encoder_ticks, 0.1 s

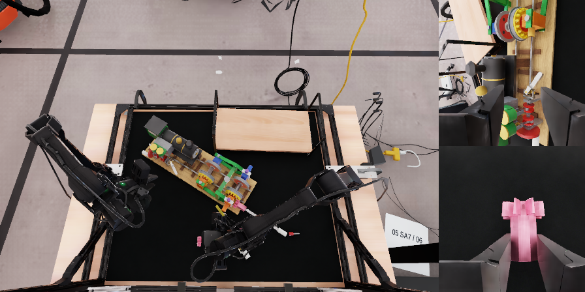R joints 28 131 93 -16 17 22, -220 60 52, 0 65 -76, 100 1 1, 20. L joints -44 69 58 -72 -46 -3, -50 231 215, 45 -57 -69, -60 37 -71, 29. Camera -297 6 1043, 41 1 -91, 1 -100 -1
2369,3538,3108,1869,2247,2296,20,1543,2830,2708,1231,1525,2011,29

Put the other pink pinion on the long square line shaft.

2366,3546,3112,1871,2250,2300,7,1543,2830,2708,1231,1525,2011,27
